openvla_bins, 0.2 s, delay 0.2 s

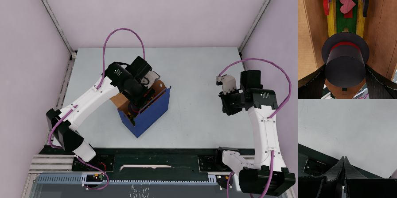R 332 46 811, -18 6 98, 91 -38 19, 0. L -50 12 823, 28 25 93, 69 62 -37, 62. Camera 941, -3 -49 -87

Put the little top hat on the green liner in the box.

128 128 128 128 128 128 0 129 134 140 130 129 129 176
